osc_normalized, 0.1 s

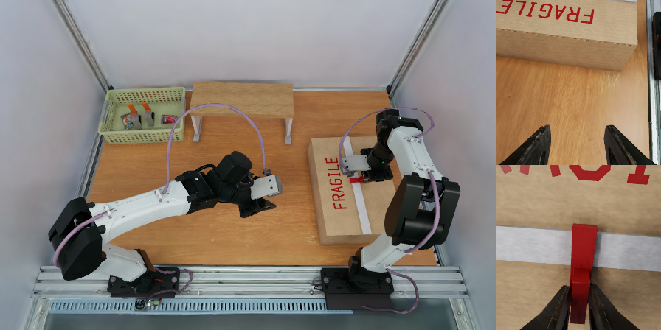R 281 -356 118, -1 -1 -100, 100 9 -1, 14. L 178 -52 183, 12 -75 -65, -99 -17 1, 39. Camera -167 3 961, 50 0 -86, 0 -100 0

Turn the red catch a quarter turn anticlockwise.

[0.000, 0.000, 0.000, 0.000, 0.000, 0.000, 0.77, 0.000, 0.000, 0.000, 0.000, 0.000, 0.000, 0.13]
